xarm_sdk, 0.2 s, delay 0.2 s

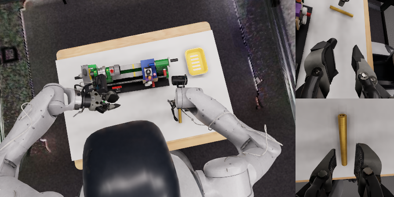R 282 -239 54, 1 0 -100, -15 -99 0, 27. L 328 40 225, -17 -88 -44, -93 -2 38, 20. Camera 155 -49 1361, 14 -3 -99, -20 -98 0
right.set_servo_cartesian([281.6, -238.6, 53.9, -179.9, -0.5, -8.7])
right.set_gripper_position(187)
left.set_servo_cartesian([328.4, 40.4, 225.0, 139.5, -54.3, -54.3])
left.set_gripper_position(139)

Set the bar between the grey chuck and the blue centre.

right.set_servo_cartesian([279.6, -236.2, 52.3, -179.7, -0.2, -8.6])
right.set_gripper_position(181)
left.set_servo_cartesian([328.7, 41.1, 224.2, 139.4, -54.3, -54.1])
left.set_gripper_position(136)
